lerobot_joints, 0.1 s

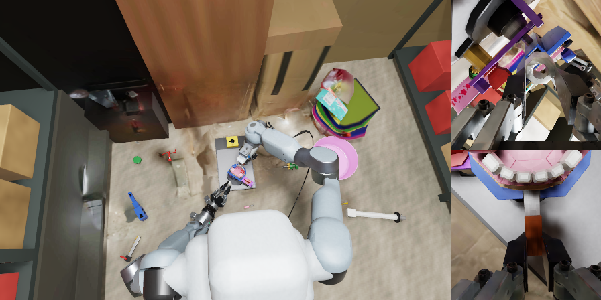R joints -5 71 -64 53 -14 14 -61, 476 -94 86, -13 12 -98, 66 76 1, 13. L joints 67 -62 26 -65 -148 24 35, 354 9 105, 74 -65 -15, 55 46 70, 26. Camera 51 38 1493, 34 -2 -94, -11 -99 -1
{"right_j1.pos": -4.7, "right_j2.pos": 70.9, "right_j3.pos": -64.2, "right_j4.pos": 52.6, "right_j5.pos": -13.7, "right_j6.pos": 13.8, "right_j7.pos": -61.4, "right_grip.pos": 13, "left_j1.pos": 66.6, "left_j2.pos": -62.5, "left_j3.pos": 26.1, "left_j4.pos": -64.7, "left_j5.pos": -147.6, "left_j6.pos": 23.6, "left_j7.pos": 34.9, "left_grip.pos": 25}

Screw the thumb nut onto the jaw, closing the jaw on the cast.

{"right_j1.pos": -4.8, "right_j2.pos": 70.9, "right_j3.pos": -64.2, "right_j4.pos": 53.3, "right_j5.pos": -13.7, "right_j6.pos": 13.1, "right_j7.pos": -61.6, "right_grip.pos": 0, "left_j1.pos": 66.6, "left_j2.pos": -62.5, "left_j3.pos": 26.1, "left_j4.pos": -64.7, "left_j5.pos": -147.6, "left_j6.pos": 23.6, "left_j7.pos": 34.9, "left_grip.pos": 12}
